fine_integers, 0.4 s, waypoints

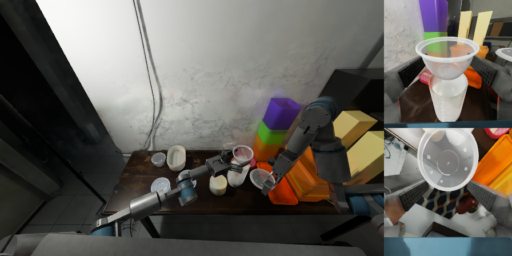R 354 -313 264, 0 0 -100, 58 -81 0, 85. L 530 -247 263, 48 -87 -11, -88 -48 0, 85. Base. Camera 49 -2 813, 80 5 -60, 4 -100 -2
35418,-31257,26397,-29878,-9645,29,8516,52977,-24670,26263,16637,-9903,14947,8505,0,0,0

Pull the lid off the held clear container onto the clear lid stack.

35433,-31345,26349,-29890,-9607,86,8030,53058,-24713,25457,16667,-9919,14935,7961,0,0,0
